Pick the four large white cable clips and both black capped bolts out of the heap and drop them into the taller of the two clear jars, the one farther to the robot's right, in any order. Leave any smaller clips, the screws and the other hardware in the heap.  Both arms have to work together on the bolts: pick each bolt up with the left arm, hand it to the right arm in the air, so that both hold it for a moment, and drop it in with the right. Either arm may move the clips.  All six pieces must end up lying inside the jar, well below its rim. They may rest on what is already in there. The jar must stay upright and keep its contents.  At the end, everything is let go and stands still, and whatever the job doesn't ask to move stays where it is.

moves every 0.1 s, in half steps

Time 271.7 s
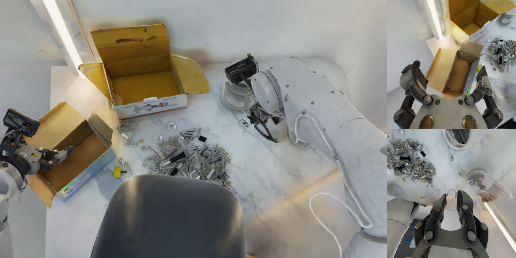C572 R541769340501600508589496546024e569664276 L417773334534557575590503457121e404761214

R633474523487460496490
R634490520487462496490
R617506516491476498490e547546503
R596512514496492499490e545544501
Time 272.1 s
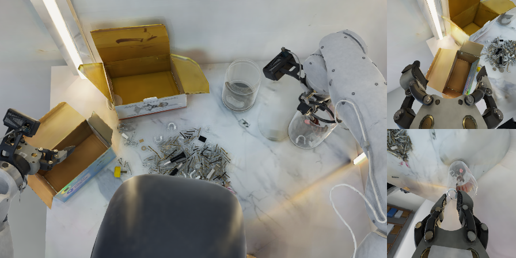C572 R569765345503600500572498569024e578670275 L417773334534557575590503457121e404761214

R560514506
R544512506
R521508502
R508506500
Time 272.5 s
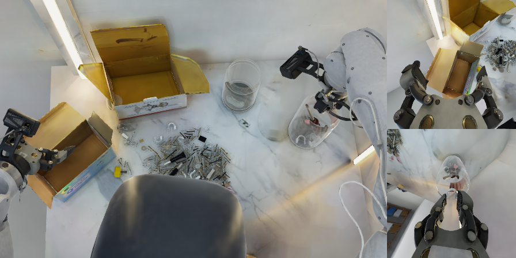C572 R576767346503600499572499569024e581674275 L417773334534557575590503457121e404761214

R500504498
R500504498
R500504498
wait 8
R500500500500500500514
R500500500500500500509
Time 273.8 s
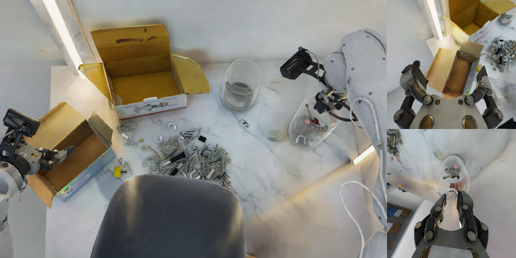C572 R576767346502600499572499569029e581674275 L417773334534557575590503457121e404761214

R500500500500500500507
hold
hold
hold
